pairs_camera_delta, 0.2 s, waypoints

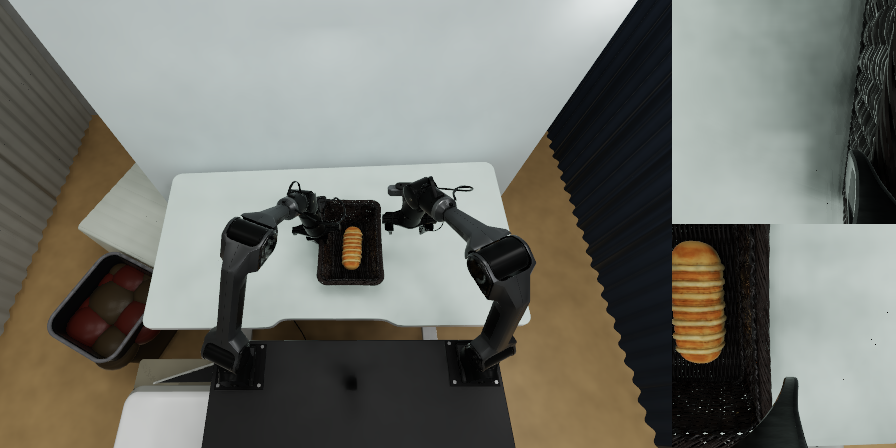R 198 16 1058, 2 43 90, 100 0 -3, 78. L -44 49 1170, 21 48 85, 98 -8 -19, 17. Camera 1144, -1 -47 -88

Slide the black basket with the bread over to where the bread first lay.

R: grip=+1 | L: position x=-47 y=-13 z=-15 rotation rx=+0.0 ry=-0.1 rz=-0.1 grip=-12
